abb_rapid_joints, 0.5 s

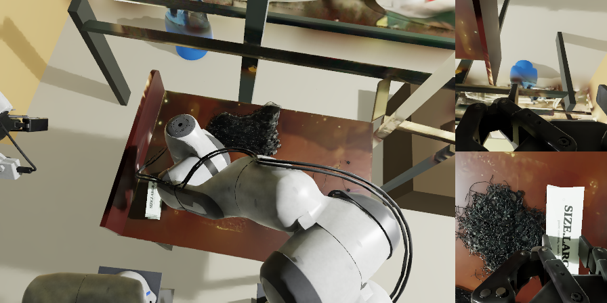R joints 5 10 36 -136 -6 137 40, 351 78 117, -10 -4 -99, -10 100 -3, 36. L joints 3 -49 27 -147 8 128 22, 374 455 425, 48 -1 -88, 0 100 -1, 88. Camera 62 -39 1163, 36 2 -93, 10 -99 2
T_ROB_R: MoveAbsJ [5.1,10.0,36.4,-135.5,-6.4,137.4,39.6], vmax, fine, tool0;
T_ROB_R: g_MoveTo 35.8;
T_ROB_L: MoveAbsJ [3.0,-48.7,26.9,-146.7,7.8,127.5,21.6], vmax, fine, tool0;
T_ROB_L: g_MoveTo 87.6;

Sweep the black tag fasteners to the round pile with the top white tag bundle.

T_ROB_R: MoveAbsJ [-5.6,1.0,28.3,-146.3,-0.7,141.5,14.4], vmax, fine, tool0;
T_ROB_R: g_MoveTo 0.4;
